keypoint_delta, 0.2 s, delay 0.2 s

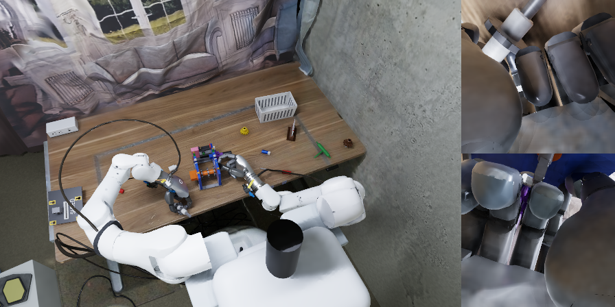R -53 1133 703, -100 -9 -4, 6 -24 -97, 0, tips -40 -162 224, -40 -167 224, -8 -128 156, 13 -124 144, 20 -139 139. L -218 1211 518, -24 89 -39, 71 43 56, 36, tips -55 149 226, -53 192 226, -16 144 139, 0 148 130, 17 150 127. Camera 1238, 0 83 55, 100 0 0

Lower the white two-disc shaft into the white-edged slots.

R500500500t500500500i500500500m500500500 L500500499476485480527516520t505509497i504491497r500500500l500500500
